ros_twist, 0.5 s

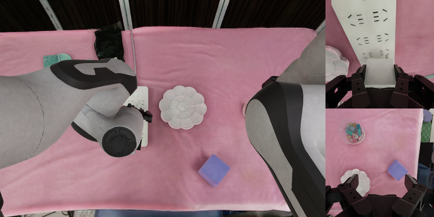R 337 -249 304, 1 -1 -100, -100 -1 -1, 85. L 438 97 87, 54 5 -84, 7 99 11, 47. Camera 145 -10 846, 37 1 -93, 3 -100 0

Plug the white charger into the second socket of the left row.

right_twist: {linear: {x: 0.000, y: 0.000, z: 0.000}, angular: {x: 0.00, y: 0.00, z: 0.00}}
right_gripper: {position: 0.085}
left_twist: {linear: {x: 0.003, y: -0.007, z: -0.011}, angular: {x: -0.20, y: -0.06, z: 0.20}}
left_gripper: {position: 0.035}
